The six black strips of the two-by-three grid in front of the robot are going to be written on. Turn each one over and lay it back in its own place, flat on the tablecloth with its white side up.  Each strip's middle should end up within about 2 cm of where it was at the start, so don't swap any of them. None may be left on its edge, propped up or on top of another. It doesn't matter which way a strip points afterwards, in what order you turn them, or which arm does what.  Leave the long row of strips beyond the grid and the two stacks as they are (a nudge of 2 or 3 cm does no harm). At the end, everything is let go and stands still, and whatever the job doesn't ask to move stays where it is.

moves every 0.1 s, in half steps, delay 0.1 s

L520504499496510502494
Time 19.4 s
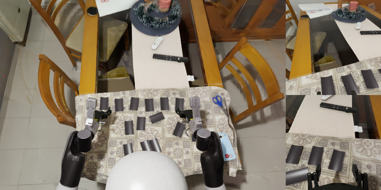C567 R554777349486559579599502516070e582767226 L445776347513559580599499484070e412763226

L540508496494520504494
L558510495494526506500
L566514494492528508500
L548508497494518506500e466482540
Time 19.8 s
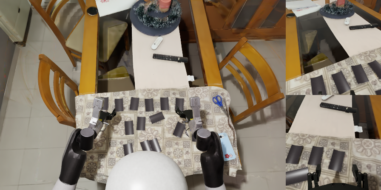C567 R554777349486559579599502516070e582767226 L457779346524564573595501467064e408761231

L546508499494518506500e468480542
L558514497494524508500
L558510497494520506500
L558512497494520506500
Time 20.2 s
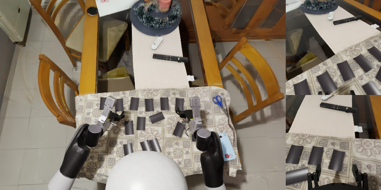C567 R554777349486559579599502516070e582767226 L467782345531568566589503455064e404758240

L568514496494524504500e485478559
L558512497494520504500e483474557
L552512499494520508500
L564516496494524508500
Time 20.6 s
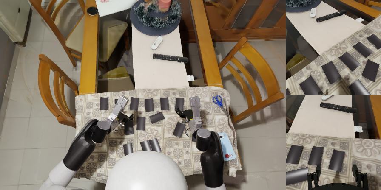C567 R554777349486559579599502516070e582767226 L480785343538573557581503441064e404755250

L558512497496522506500
L558514497494520504500e503474560
L564518496492522506500e506468568
L552514501496520508500
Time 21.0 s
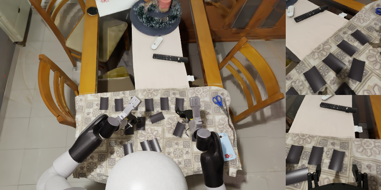C567 R554777349486559579599502516070e582767226 L493789342544577546570503429064e406751261

L558516499496522506500
L558522497494524506500
L552518499494520504500
L528506502498510502500e506470538
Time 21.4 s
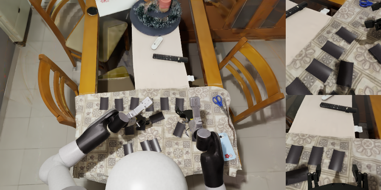C567 R554777349486559579599502516070e582767226 L504793341547581535558502419064e409746272

L522508501498512504500e502464540
L518514503498516506500
L522512503498514504500
L520510501498512504500
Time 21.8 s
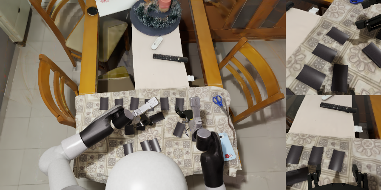C567 R554777349486559579599502516070e582767226 L509796340549582529550501413064e411740279

L516508501498510504500e508470530
L510508501498508504500e506468528
L504510504498508504500
L508512502498510502500
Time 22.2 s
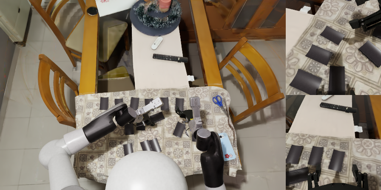C567 R554777349486559579599502516070e582767226 L512798340549584524544500410064e413736284

L508512502498510502500
L506508502498508502500
L502504504e503482514
Le501486510
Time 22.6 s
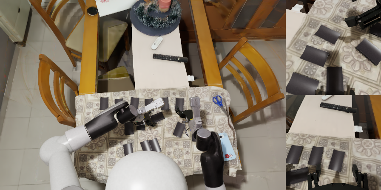C567 R554777349486559579599502516070e582767226 L513800340550585520539499408064e414734286

hold
hold
hold
R494502496498500506500 L504512506
R488504493497498512500 L512526507
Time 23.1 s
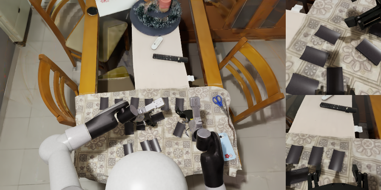C567 R554777349485559579599503516070e581767225 L513800341549585520539499408064e415733287

R483506489495498518500 L516534503
R485508489493498520500 L514538499
R485508489491498523500e506498496 L508532498
R487506491493498522500e512496495 L504524496
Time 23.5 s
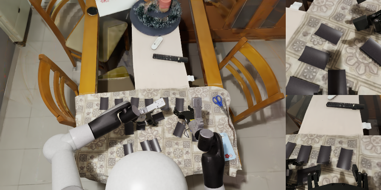C567 R549778347474559576596520518070e579768224 L515807342549585521539500408064e418734288

R492506492495498518500 L502514496500502500478
R487508491493498520500 L502508496500502500478
R485508491493500520500 L502504498500500500487
R486508493493500520500e514494495 L502504498
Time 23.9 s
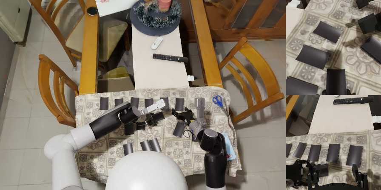C567 R547779345464558573592534518070e580768223 L515808342549585521539500408047e418734288

R483506491493498522500e526490497 L502504496e502492506
R490510493493498518500 L502504496e502492506
R488508493493498520500 L498490498496498496506
R486506493493498520500e516494497 L498478498491492490500
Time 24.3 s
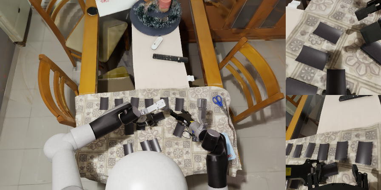C567 R543779344453554570585550518070e582767222 L516808341550584520539498408047e417734288

R486506493493498520500e526490497 L500470500487486481500
R488510493493498518500 L500470498482482473500
R484510493493498520500 L498472498480480471500
R484506495493498522500e520492499 L498474496482480471500
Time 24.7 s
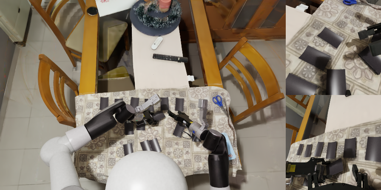C567 R539780342444549567576563517070e584766222 L516802341562577517548480415047e413736284

R484506497493498522500e528488500 L500474496482482471500
R488512495493496516500 L498476496480482473500
R484508495493496520500 L498476498482480473500
R482504497493498520500 L498476496482480471500
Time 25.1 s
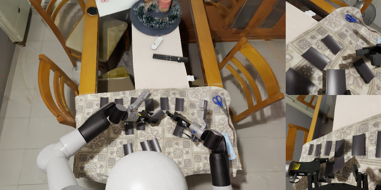C567 R535781341435542563564575516070e587765222 L516796340574565517553459426047e409740278

R482504499493498520500e518492503 L498480492480480471500
R482500499493498522500e524488505 L498480494480480473500
R486508497493498518500 L498480494482480473500
R482504499493498520500 L498480496482480471500
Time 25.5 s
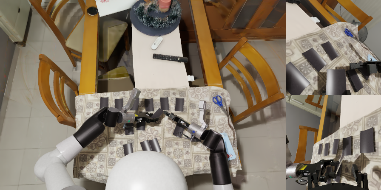C567 R531781341428535560551585512070e588764223 L515792339584551520552439440047e406745271

R482502501493498522500 L496484494480482471500e496528458
R480502501495496522500e509496510 L496484494480482473500e498528458
R480502501495496520500e513494511 L500482494480480471500
R484504503493498518500 L500482494482480471500
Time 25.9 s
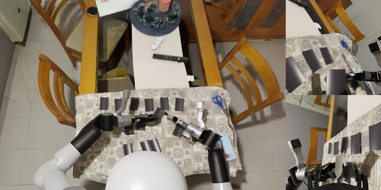C567 R527782341422525557537593510070e587765224 L515788338590536526544421457047e405750263

R482502503493498520500 L498486492480480473500
R480502503493498522500 L498488492480480473500
R480500505493498522500e503500516 L498488494480482471500
R480500505495496522500e507498518 L500488494480482471500
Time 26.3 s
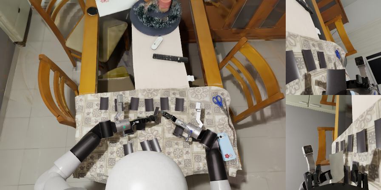C567 R523781341418514555520598505070e586765226 L514785336592521534531409474047e405754255

R484504505495496518500 L500488496480480473500
R482502505493498520500 L502488494480480471500
R480498507495498520500 L504488496482482471500
R480500507495498516500e499500518 L506490496480482471500
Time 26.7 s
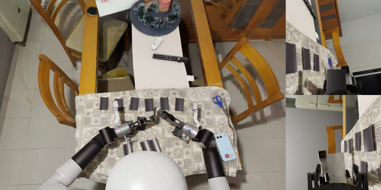C567 R520782342416504553506600502070e586766229 L514783336589508545514402489047e406758248

R482498507497498510500e505498518 L506492500483484477500
R486502507498498504500 L508496502487488483500
R490500507500500504500 L506494504491492486500e521516483
R488498507 L504498502496496492500e515510487
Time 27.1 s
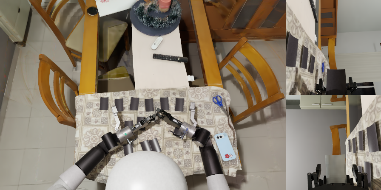C567 R517782343415500553501600500070e585766232 L515782336585501552501400499047e409761243

R486500509
R488498509e507496512
R494500504e510496507
hold
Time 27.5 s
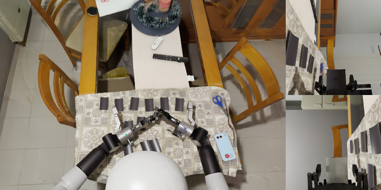C567 R515782345415500553500600500070e585766233 L515782336585500553500400500047e411761242

hold
hold
hold
hold
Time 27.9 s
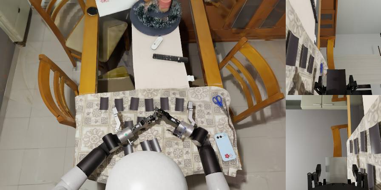C567 R515782345415500553500600500070e586766233 L515782336585500553500400500047e411762242

R500500502500500500473
R500502502500500500473
R500502502500500500482
R500502500498500500495
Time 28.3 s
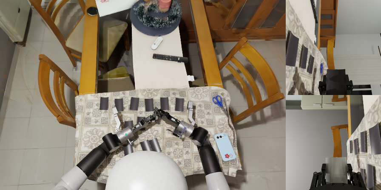C567 R515782345415500553500600500047e586766234 L515782336585500553500400500047e411762242

hold
hold
L500498500500500500517
R500500500500500500507 L500498498500500500518
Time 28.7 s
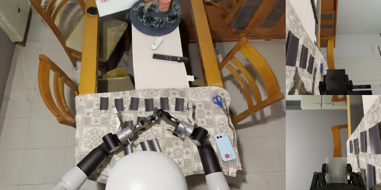C567 R515782345415500553500600500047e586766234 L515782336585500553500400500051e410761242

R504502498502498494500 L489500491498500504512
R508502496501498488500 L479504483498500508500
R510504495505496478500 L468506474495500516500
R508506496506494470500 L464508468493502522500
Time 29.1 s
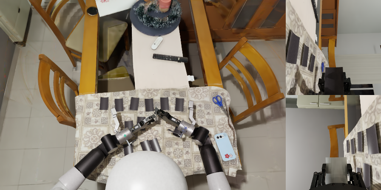C567 R516783344415508551510600501047e588765234 L512782333585507552506400503063e406759240

R508508498506494464500e535482508 L464504466493502524500
R504506500508494463500e533482512 L466504468493502524500
R502508502508494465500 L472502468495502522500
R500508504508494465500 L472504470493502524500
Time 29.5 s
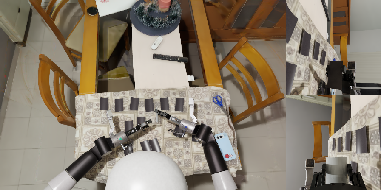C567 R518787344417529549536593506047e593762236 L506783326583524550524403507063e398754236

R498508504508494465500 L474504469493502524500
R498508504506492466500 L474502473495502522500
R498510502506492466500 L478504473493502522500
R498508504508494465500 L479504477493502524500
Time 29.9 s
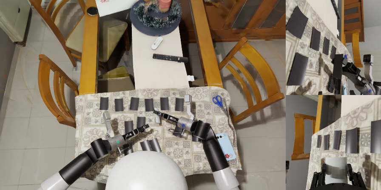C567 R518790345426548547559580511047e595760239 L501785320578541547541409511063e393750235

R496510502508494465500 L483500479493502522500
R494510502508492465500 L483498483495502522500e494494502
R494512504506492466500 L483500483495504524500
R494512504506492468500e504488534 L483500481495504522500
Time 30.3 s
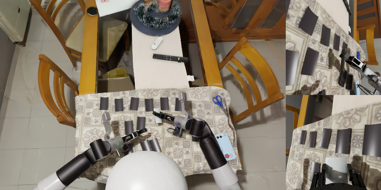C567 R519794345439564546577561517047e595759244 L498786315570557542557419515063e391748237

R492510504508492467500e504488534 L485498481495502522500
R498514504508494465500 L485502479493502524500
R494514502506492466500 L489500481495504522500
R492514502506492466500 L489500483495504520500
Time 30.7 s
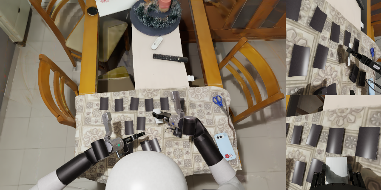C567 R519799346455576547589538523047e594758251 L494787311560571538571431517063e391747240

R492514504508492467500e492490539 L487500481493502522500
R490516501506492468500e494488540 L487500481493502522500
R498518504506494468500 L491500480495504520500
R494518502506494470500 L489502481495504522500
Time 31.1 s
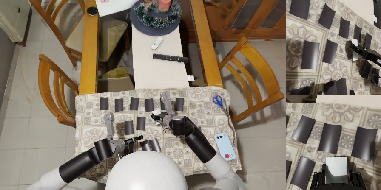C567 R519802346473583549595514529047e592757257 L491788306547582533582445519063e394749245

R494522500505494478500 L489502479495502522500
R490524501501496486500e497488524 L491502478495502522500
R498520500500498492500e507484522 L489504479493504522500e494466568
R502510504 L489504481493504520500e474420606
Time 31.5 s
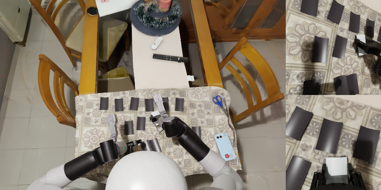C567 R518807346482585549595502531047e589757261 L489790300534590526589460521063e396746254

R502506504502500498514 L473506488497504526500
R500504500502500498511 L475508485497504526500
R498502500500500500507e509488512 L479508483497504526500
Re511486513 L479510485497504526500e527410593
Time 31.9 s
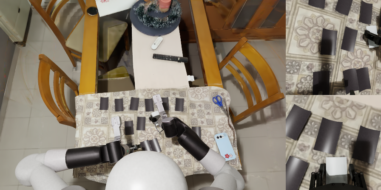C567 R518808346483585550595501531056e590756262 L485792296520596522595476521063e395732271

R504482500500500502500 L479514487497504524500
R500470494498502508500 L483514491497504522500
R500472496500502508500 L489512491499504516500
R500482492498502508513 L494508498501502510500
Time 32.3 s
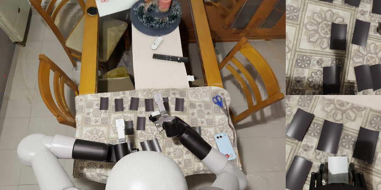C567 R518804346480584550595505531056e593754263 L481795292504598519598493518063e401719286

R497486488497502512513 L496510498498500506500
R499486490499502512509e524488493 L496510500498500506500
R501490490499502510500e524486495 L496510496
R502488492498500508500 L498508498500500504500
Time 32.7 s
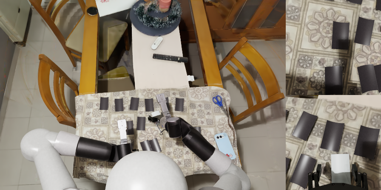C567 R518801344474583549595513529068e596753261 L480797291500599517598497518063e405717289

R498486492499500510500 L498510498500500504500
R498488492499502510500 L498508498498502506500
R500496492498502506500 L498506500
R500500496
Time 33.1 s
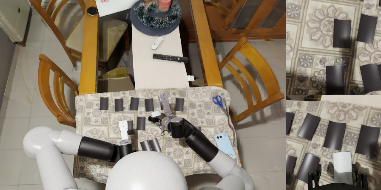C567 R517799343469582548594518528068e598752260 L480799290497599516598500517063e407716290

hold
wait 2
R498488494498502506500 L498514502
R495478488499502514500 L498530504500498502500
R495478484499502518500 L498540500
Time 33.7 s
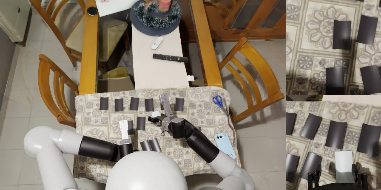C567 R516796341465580548593524528068e600751258 L480802291496598517598501518063e407717291

R497484478495504520500 L500540498
R495486476495504520500 L498532496
R493488476497504520500 L500522496
R492490472495504520500 L500512498500500500479
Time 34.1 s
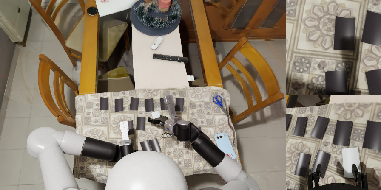C567 R514793337454575547589539525068e604750253 L480808292496598517598501518063e409719290

R492492472495504520500 L500508498500500500479
R492492472495504520500 L500504498500500500486
R490494471495504522500 L500504498500500500494
R490496473495504522500 L500504498500500500494
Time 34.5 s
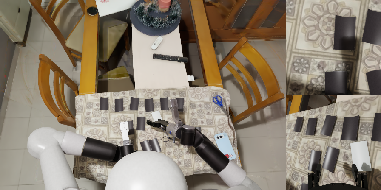C567 R512790333445569547583552521068e607750247 L480808292496598517598501518049e409720290

R492498470495502520500 L500504498500500500494
R490496471495504520500 L500490498500500492504
R490496473495504520500 L502476498501502484500
R486496471495502520500 L500466502502502472500
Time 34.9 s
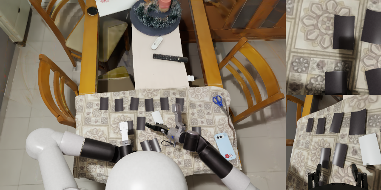C567 R509788327434559546572567517068e609748239 L480806291501599517598496517049e403719287

R488496473495504520500e502502462 L500464506504502464500e408492427
R488496471495504522500e500504462 L492466508504500464500e407494411
R486498471495504522500 L494472500502500464500
R486500473495504520500 L492472504502500464500
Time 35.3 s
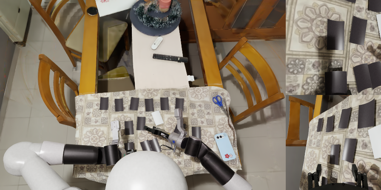C567 R506787321426549547561578514068e610748233 L482799292529594519594468514049e388716273

R486498473495504520500 L492474506502500464500
R484498473495504520500 L490476509504500466500e449484409
R484498473495504522500 L490476507504502466500e459486414
R482498473495504522500 L490480505502500464500
